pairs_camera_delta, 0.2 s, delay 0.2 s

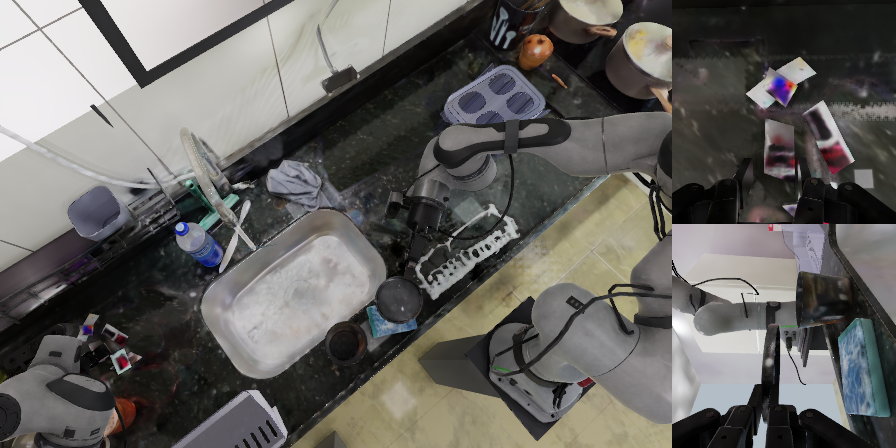R 163 115 913, -31 91 -27, 1 29 96, 10. L -567 314 941, -18 7 98, 80 -56 19, 41. Camera 1027, 0 -32 -95

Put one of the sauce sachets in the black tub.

R: rotation rx=-0.1 ry=-0.1 rz=+0.1 grip=-10 | L: position x=-1 y=+0 z=+4 rotation rx=+0.3 ry=+0.1 rz=+0.0 grip=+1
